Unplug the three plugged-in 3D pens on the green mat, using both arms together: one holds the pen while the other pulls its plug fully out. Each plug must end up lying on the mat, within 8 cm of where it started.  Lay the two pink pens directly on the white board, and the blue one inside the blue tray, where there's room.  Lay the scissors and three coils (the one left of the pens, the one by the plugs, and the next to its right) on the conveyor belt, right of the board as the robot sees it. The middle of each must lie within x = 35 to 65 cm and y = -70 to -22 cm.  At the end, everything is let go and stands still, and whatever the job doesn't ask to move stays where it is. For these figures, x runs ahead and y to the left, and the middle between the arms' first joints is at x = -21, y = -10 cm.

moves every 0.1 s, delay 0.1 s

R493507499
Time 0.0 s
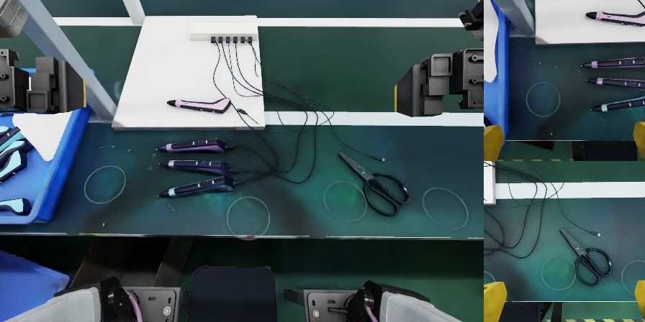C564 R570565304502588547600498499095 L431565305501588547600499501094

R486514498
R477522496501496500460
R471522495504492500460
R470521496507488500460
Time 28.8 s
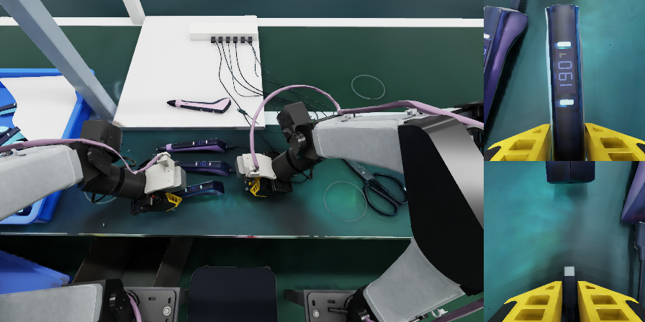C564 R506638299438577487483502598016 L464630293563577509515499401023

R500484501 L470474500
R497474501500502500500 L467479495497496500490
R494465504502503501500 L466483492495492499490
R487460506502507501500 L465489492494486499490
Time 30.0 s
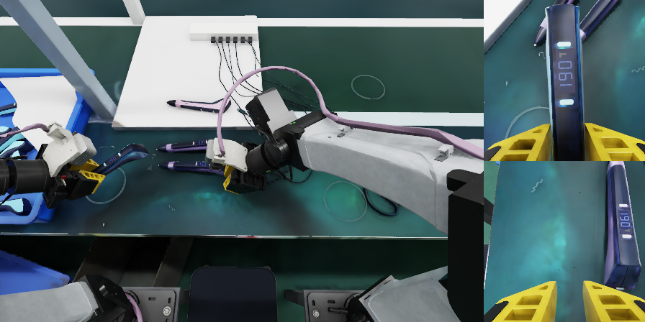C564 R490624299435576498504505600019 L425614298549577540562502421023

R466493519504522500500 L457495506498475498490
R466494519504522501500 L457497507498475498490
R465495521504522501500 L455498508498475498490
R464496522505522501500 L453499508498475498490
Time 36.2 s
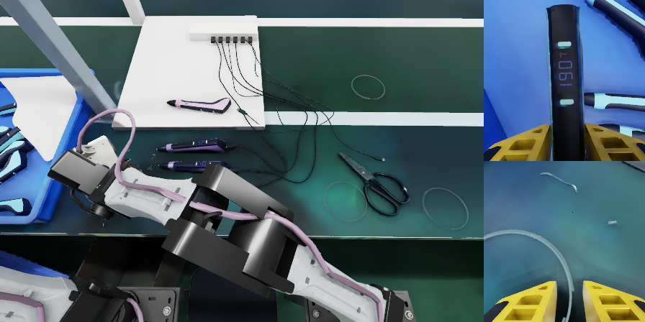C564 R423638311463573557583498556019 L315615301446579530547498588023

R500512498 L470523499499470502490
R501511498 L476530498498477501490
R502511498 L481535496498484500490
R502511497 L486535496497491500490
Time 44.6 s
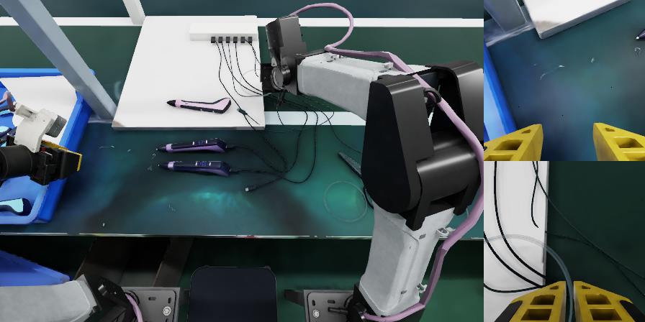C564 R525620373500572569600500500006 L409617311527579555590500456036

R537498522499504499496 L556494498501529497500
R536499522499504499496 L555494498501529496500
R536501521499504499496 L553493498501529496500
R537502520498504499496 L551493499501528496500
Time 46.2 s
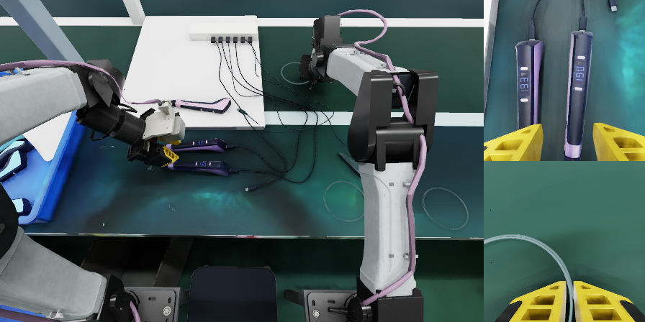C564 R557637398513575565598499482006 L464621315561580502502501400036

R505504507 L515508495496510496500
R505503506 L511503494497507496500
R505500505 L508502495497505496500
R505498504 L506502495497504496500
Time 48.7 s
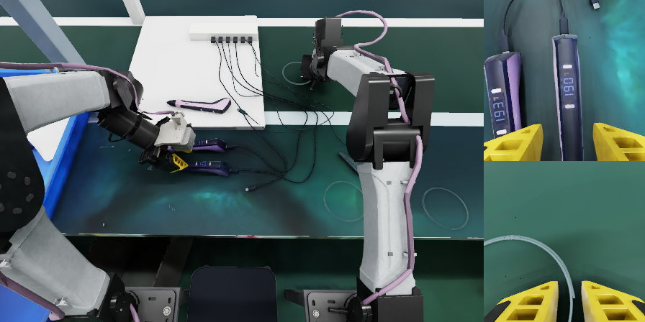C564 R559639400513573567598499482017 L468627313563577491488498401036

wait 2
R500492495
R499483491
R494475481500496500500
R489465473500492501500
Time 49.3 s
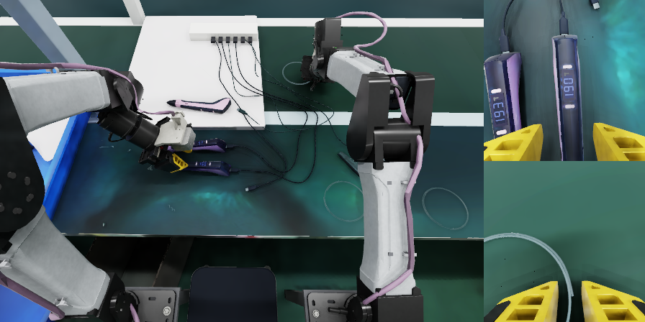C564 R559639398514574566598498481017 L468627313563577491488498401036

R482462468500486501500
R475460471503481501500
R469463472505477502500
R465469471505475502500
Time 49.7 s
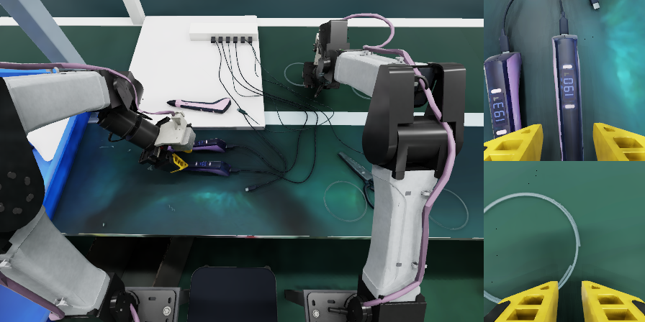C564 R557635387508577563600498490017 L468627313563577491488498401036

R461474471505474502500
R459476471505473502500
R459477470505473502500
R460476470505473502500
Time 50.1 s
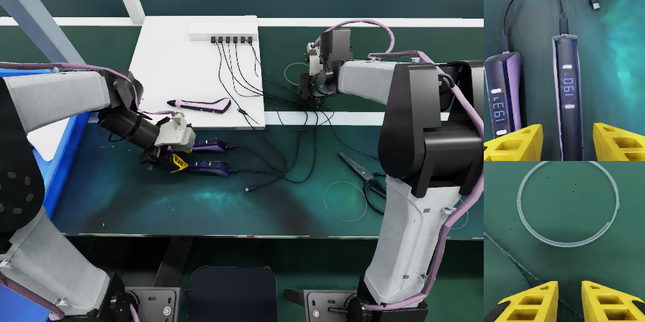C564 R548634376493578562599499512017 L468627313563577491488498401036

R461476469505473502500
R461477468505473502500
R461478466504472502500
R461480465504472503500
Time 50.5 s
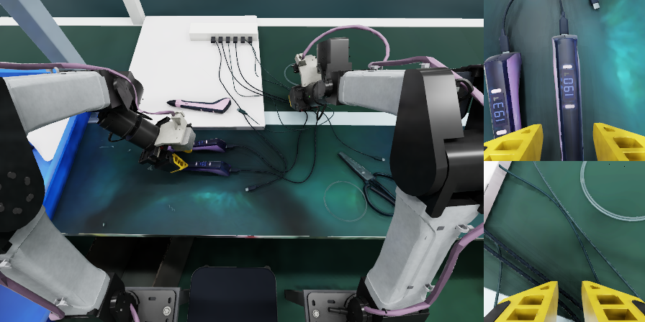C564 R540633366479578558594500534017 L468627313563577491488498401036

R461481464504472503500
R461483462503473503500
R461483461503473502500
R461484460502473502500
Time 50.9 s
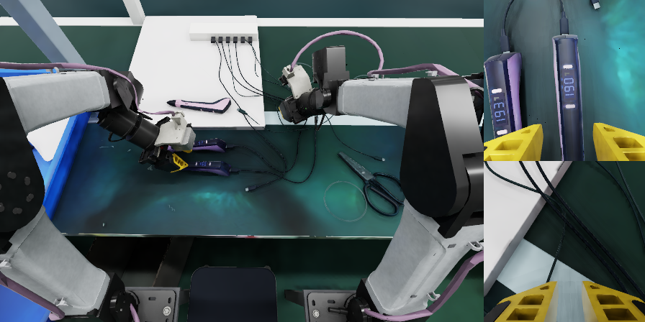C564 R532632357467578553586501552017 L468627313563577491488498401036

R463485458501473502500
R464487456500473503500
R465489454500473503500
R465490452499473502500
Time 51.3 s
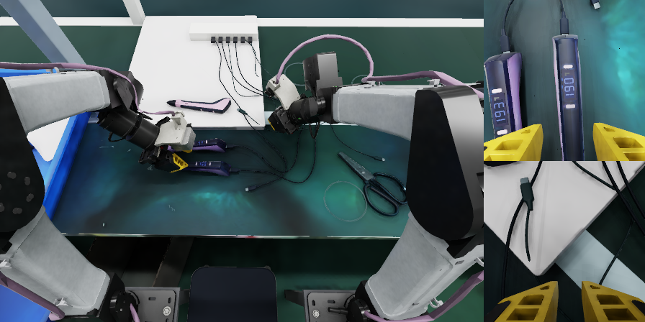C564 R521631346455578544569500572017 L468627313563577491488498401036

R465490452499473502500
R465489451499473502500
R466489451499473503500
R467490450498473503500
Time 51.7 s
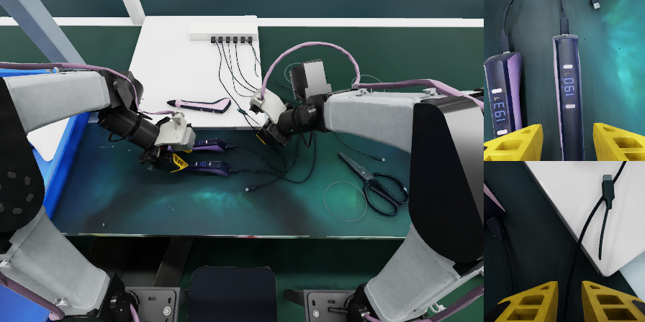C564 R512631335447579532551499586017 L468627313563577491488498401036

R468490450498474503500
R471491452498476503500
R478490459498480503500
R482490464498484503500
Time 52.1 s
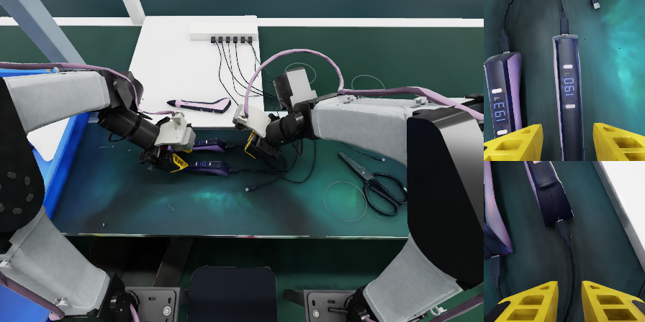C564 R503631324442579519531500595017 L468627313563577491488498401036

R484490468498487503500
R485490468498488503500
R486490471497489504500
R490490476497492504500
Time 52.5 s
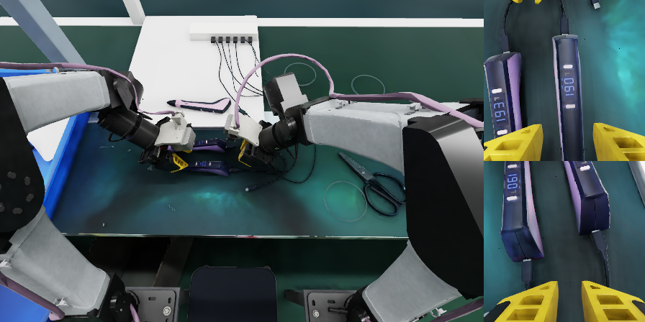C564 R499631319441580513520499598017 L468627313563577491488498401036

R491490478497494504500
R491490478497495504500
R490489477497495504500
R490489478498496504500
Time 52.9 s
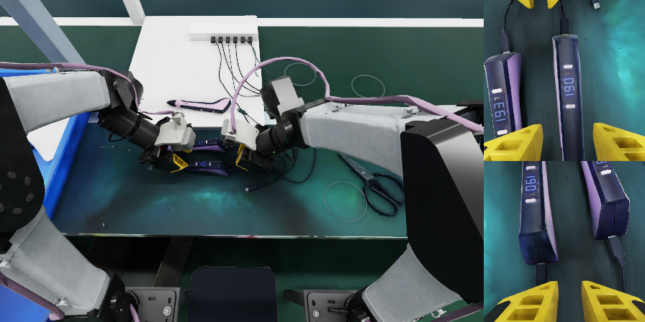C564 R498631316441580510517500599017 L468627313563577491488498401036

R490489479498497504500
R492489482498497504500
R494489486498498504500
R496489489498498504500
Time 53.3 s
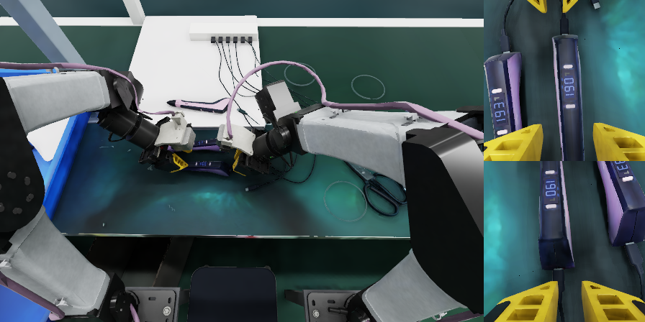C564 R496631313440580509515500599017 L468627313563577491488498401036

R496489489498498504500
R496489489498498503500
R496489489498498503500
R496491489498498503500
R498495490497499502500
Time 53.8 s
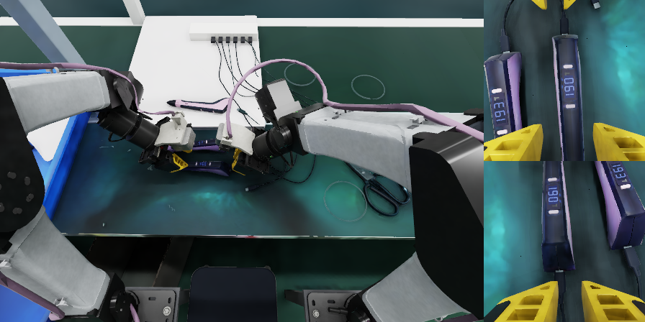C564 R495629312439579510514499599017 L468628313563577491488498401036

R499500492497499501500
R500502496
hold
hold
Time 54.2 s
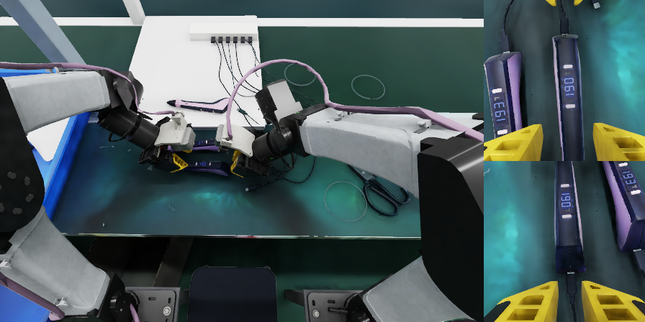C564 R495628310438578507514502599017 L468627313563577491488498401036

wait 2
R500505501 L499504497500500500495
R499510502501498500500 L499506495500499500495
R499515503501496500500 L499512495
R498520503501495500500 L499515496499498500500
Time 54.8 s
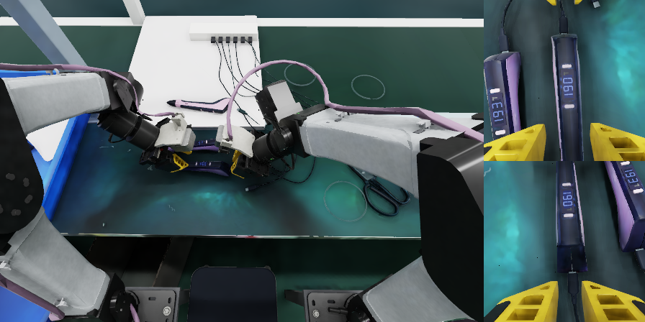C564 R495628310437578507513502599017 L468628313563577491488499401032

R499523503500495500500 L499517499
R499521503501496500500 L499517500499497499500
R500516504 L499516499
R501514504 L499516499
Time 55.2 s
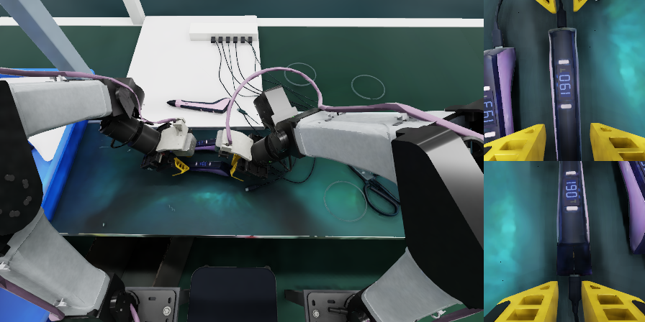C564 R494633310437578504510503599017 L468631312563578493488500401032

R501514504 L499516498
R501514503 L500516498497499499500
R501513503 L500518496496499499500
R502510503 L500520496496499499500
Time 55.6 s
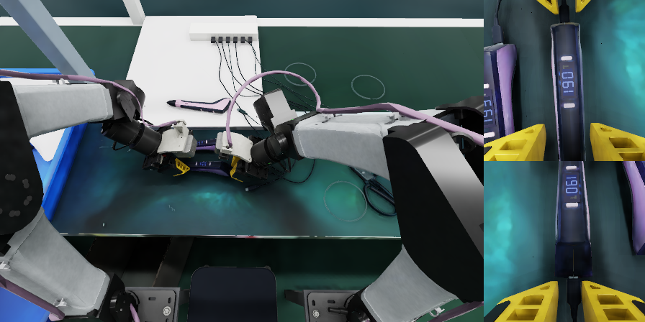C564 R494635310437577504509502600017 L468633313563578495489502401032

R502509503 L500517496496499499500
R502509502 L500515496496499499500
R502509502 L500512496496499499500
R502508501 L500511495495499499500
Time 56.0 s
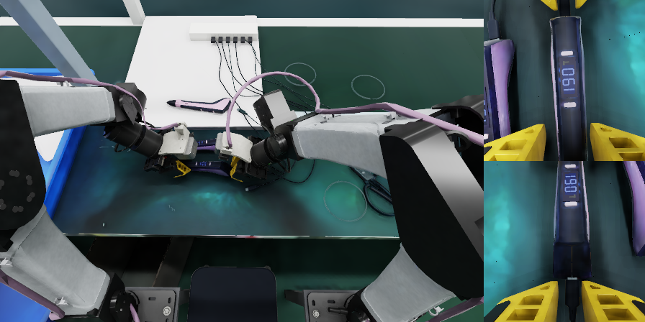C564 R494636310437577504508502600017 L468634313563578495489503401032

R501504501 L499511494495499499500
L499511494495499499500
L500509495495499499500
L500505497497499499500
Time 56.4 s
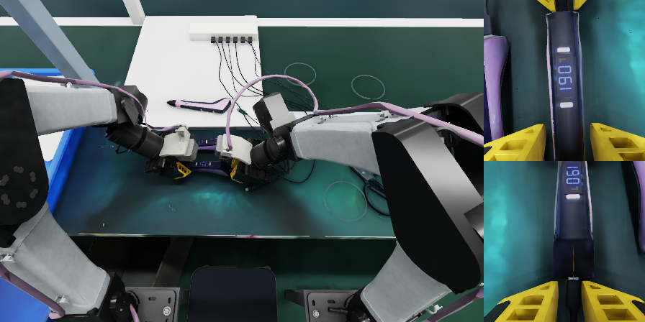C564 R494637310437578503507502600017 L468636312563578493489500401032

hold
hold
hold
R500500500500501500483 L500499502500499499468
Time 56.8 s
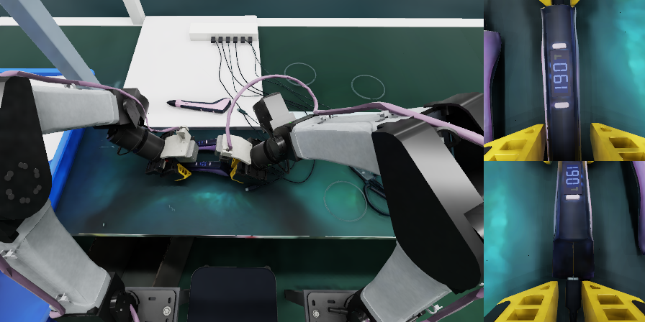C564 R494637310437578504507502600017 L468637312563577492489498401032

R500500500500501500483 L500499503500500499468
R504499502499502498491 L497497504500499501478
R508498503499502497491 L493495506501499503477
R511498504498503495491 L490494508501499504477
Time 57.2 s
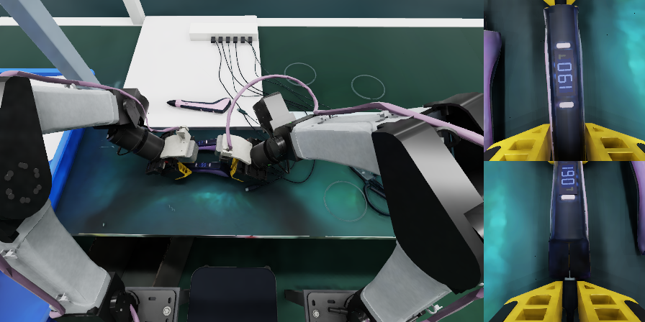C564 R494637310437577504507501600010 L468637312563577492489498401023

R514497506499504494491 L487492510501498506490
R518497507499505492491 L484491511501498508490
R521498506498506491491 L481492510501498509490
R524499505497507489491 L478492509501497510490
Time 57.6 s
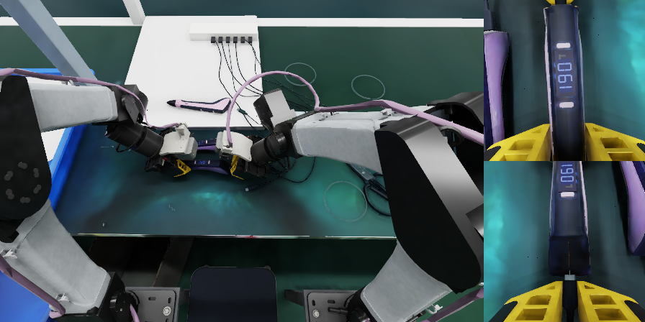C564 R495636312437578504508501600010 L467636313562578492490498401023

R525499504498507489491 L478492508502497510490
R517496504500505491491 L485491505501499507490
R511495504502501497491 L493489502501501502490
R508495503504498502491 L495488501501502499490
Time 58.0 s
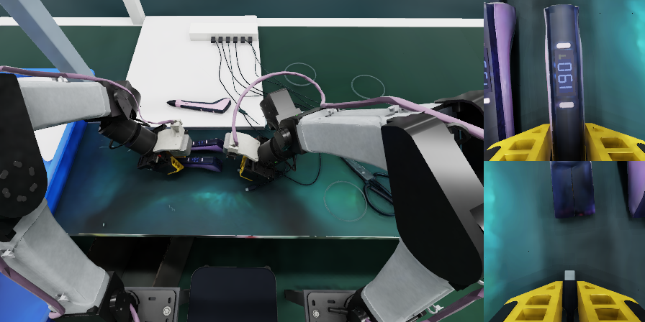C564 R500638311444583503513506599010 L463636315558582493493497400023

R506495504504498503491 L496488501502502498490
R504497500504496506491 L498487501502503495490
R501498498504494508491 L501486501502504492490
R501498498504495507491 L502487501502503492490
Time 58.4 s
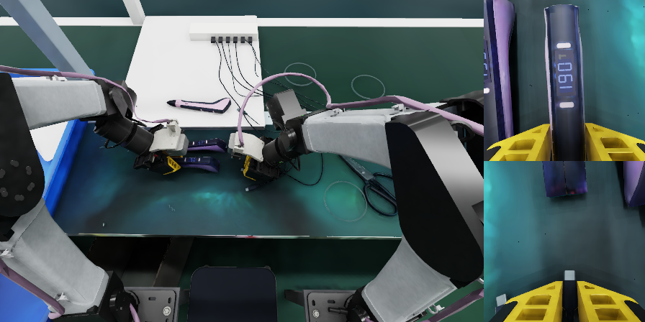C564 R502639311441581503512504599010 L461635314559581493493497400023

R500497499503496505491 L503490501501503494490
R500497499502498502491 L504492500501502496490
R500497499 L503493501501502497490
R500497499 L503493502501502497490
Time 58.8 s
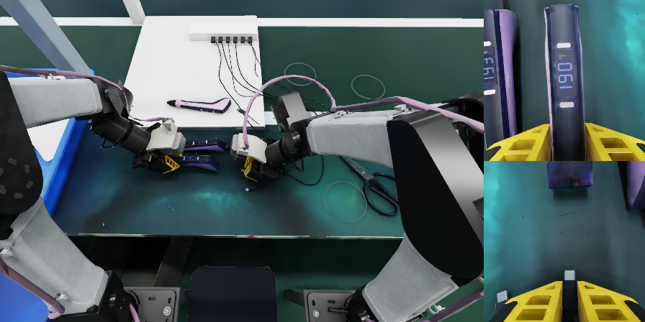C564 R503639311438578503508503600010 L461633314562578493491498400023

R500497499 L502494501501502498490
R500497500 L502495502
R500497500 L501497500
R500497500
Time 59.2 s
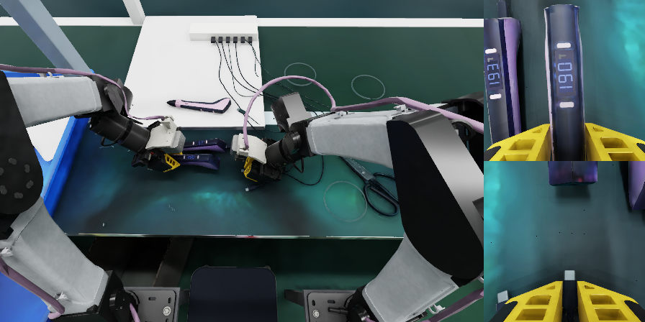C564 R503639311437578503508503600010 L462632315563577493490499401023

R500497500
R500497500
R500497500
R500498500
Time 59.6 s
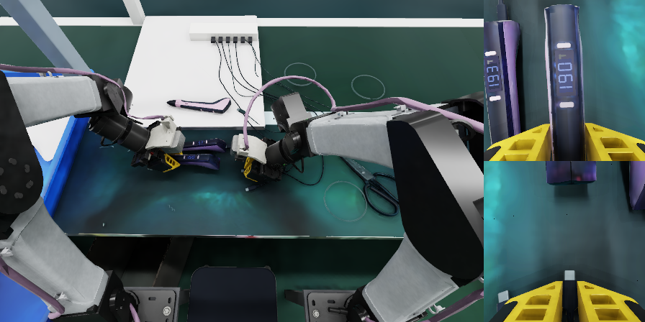C564 R503639311437578503508503600010 L462632314563577492490498401023

R500498501
hold
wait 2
R500499501500500500514 L500488502500498500490
R500499501500500500509 L500476503
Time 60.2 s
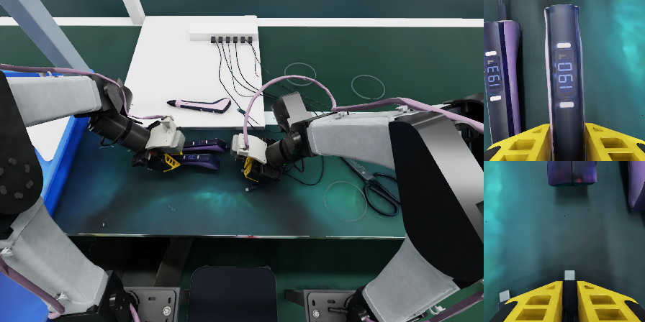C564 R503638311437578503508502600010 L462632314563577492490498401023

R501490500500500500507 L500466511500490500490
R503481499 L501459518500482500490
R512475495501502501500 L501462528500476500490
R519473492501504501500 L502468537500472500490
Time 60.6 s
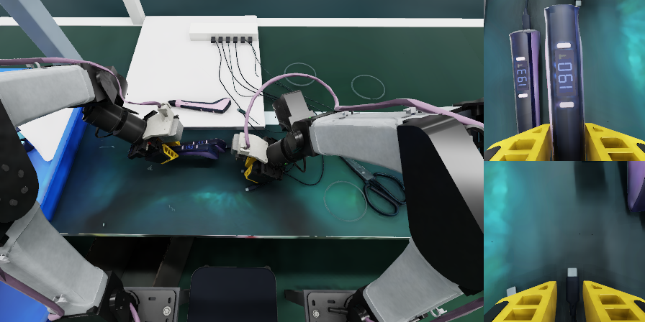C564 R503635310437578504508502600019 L462625318563577497498498400023

R528481486500507502500 L502479546500471499490
R532491478498509501500 L502486550501470499490
R535501474496510501500 L502489554503470500490
R534503476497511502500 L503492557503470501490
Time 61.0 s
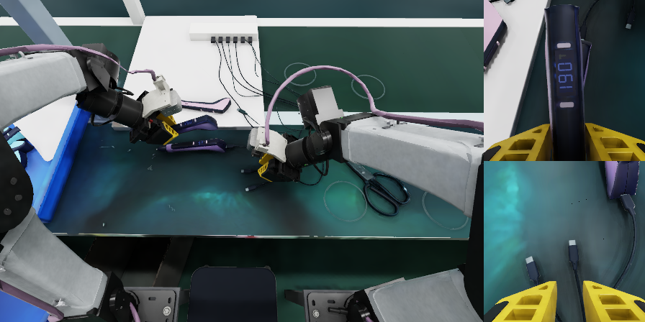C564 R513628307436576512517499598019 L462619329562577513526496403023

R533503479498511502500 L501495559503470502490
R532503481499511502500 L499497561503469502490
R531502482500510503500 L497499562503469502490
R532503481500510503500 L496498562504468503490
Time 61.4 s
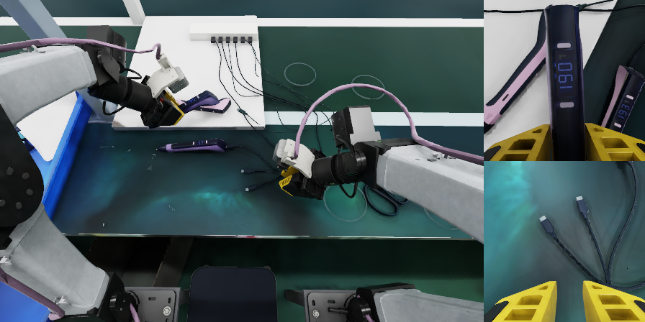C564 R525628300438576520531501595019 L463618343557578527550494414023

R532503479500510503500 L496496564505468503490
R531503478500509502500 L495494564506468503490
R531503477499509502500 L495493565506468503490
R531504476499508503500 L494492564506467503490
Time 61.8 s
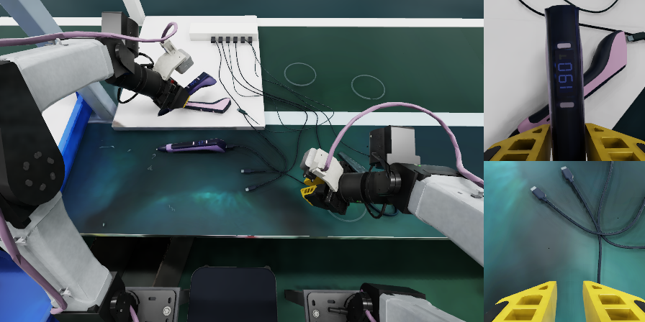C564 R537627295440574531545499589019 L464619357546580539571493430023

R530505475499508503500 L494493563507467503490
R528505474498507503500 L494493562507467503490
R525504475499505503500 L493497561507467503490
R522503476499503503500 L493500561507466503490
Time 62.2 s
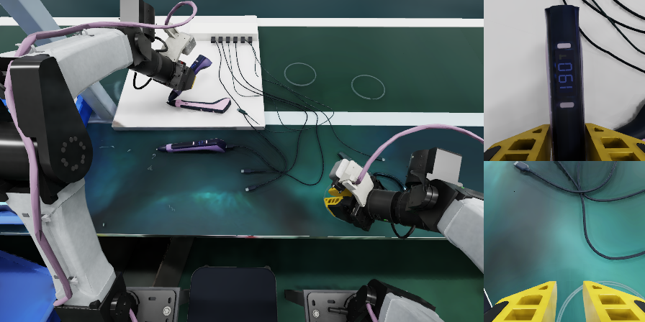C564 R550628289444572540557499582019 L464620373532581549587494452023

R516503478498500503500 L493506554506471503490
R509503480498497504500 L493510546506476503490
R503503484497495504500 L493510535505482503490
R500501490498496503500 L493509527505487503490
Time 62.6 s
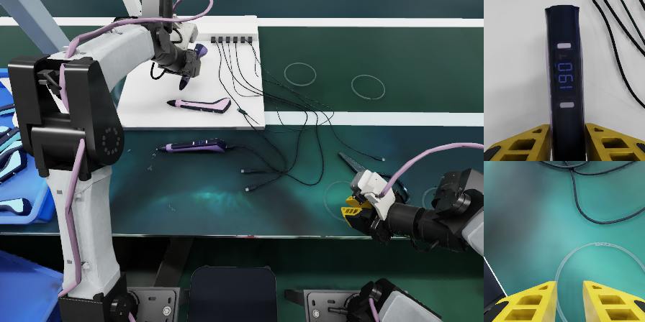C564 R557628284446572543562499579019 L464625386519581556596496473023

R497499495499496503500 L494506524506490503490
R497499498499497503500 L496503522507493503490
R497499499498498503500 L498501521507495503490
R498499499498499503500 L498498519507495503490
